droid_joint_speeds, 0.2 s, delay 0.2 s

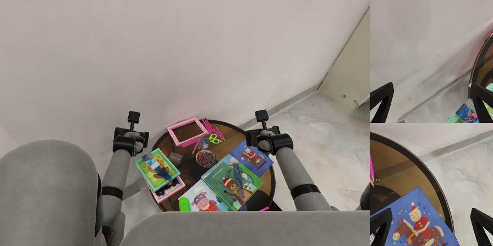R joints 5 15 -1 -97 1 40 0, 591 -272 147, 74 -11 -67, 3 -98 20, 89. L joints 6 14 0 -97 -1 40 0, 587 287 146, 73 15 -66, -1 -97 -23, 89. Torso joints 496. Base. Camera 63 59 770, 69 0 -72, 0 -100 0

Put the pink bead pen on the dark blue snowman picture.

[0.00, 0.00, 0.00, 0.02, -0.01, -0.03, 0.00, 0.01, 0.00, -0.01, 0.00, 0.04, -0.02, -0.03, 0.00, 0.01, -0.002, 0.000, 0.000, 0.00]
